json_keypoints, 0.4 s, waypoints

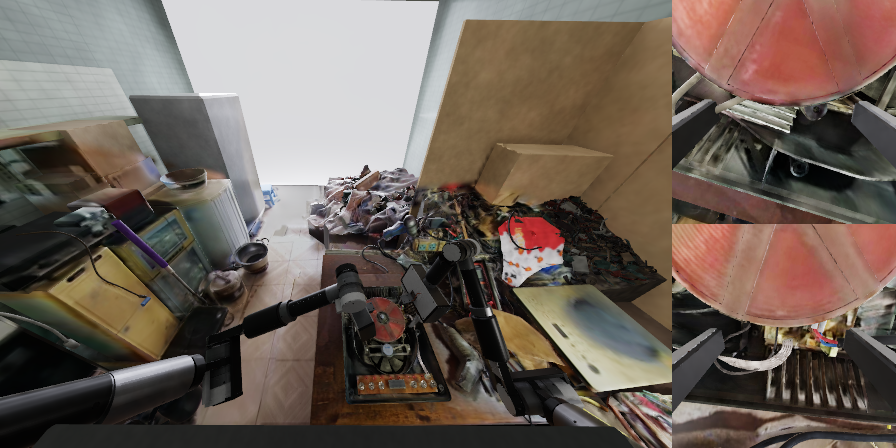R 483 -248 59, -3 20 -98, 99 17 1, 73. L 442 -84 60, 8 -20 -98, -94 -35 -1, 80. Base. Camera 137 1 691, 81 0 -59, 0 -100 1
{"right": {"points": [485.7, -272.6, 176.5, 436.7, -256.1, 58.7, 528.4, -240.1, 59.5]}, "left": {"points": [432.6, -59.9, 177.1, 395.4, -101.0, 59.5, 489.1, -66.1, 60.1]}, "base": [0.0, 0.0, 0.000]}

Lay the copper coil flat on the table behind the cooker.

{"right": {"points": [485.7, -272.3, 172.5, 436.8, -255.8, 54.7, 528.2, -239.9, 55.5]}, "left": {"points": [431.0, -60.0, 172.6, 393.1, -101.1, 55.2, 486.7, -66.1, 55.3]}, "base": [0.0, -0.1, 0.000]}
